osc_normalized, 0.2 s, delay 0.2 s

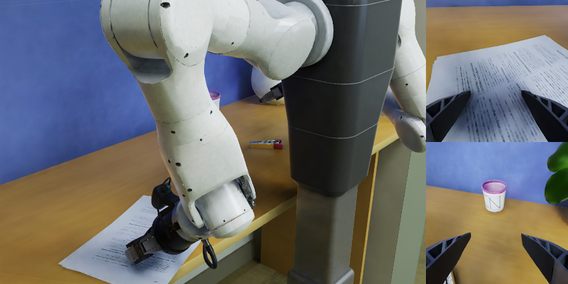R 356 -292 115, 78 25 -57, 29 -96 -2, 80. L 136 373 12, 74 0 -67, -1 -100 -1, 80. Camera -519 888 572, 63 -67 -38, -73 -68 0

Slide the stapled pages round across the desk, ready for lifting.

[0.000, 0.000, 0.000, 0.000, 0.000, 0.000, -1.00, -0.040, -0.037, 0.000, -0.003, 0.001, 0.072, -1.00]
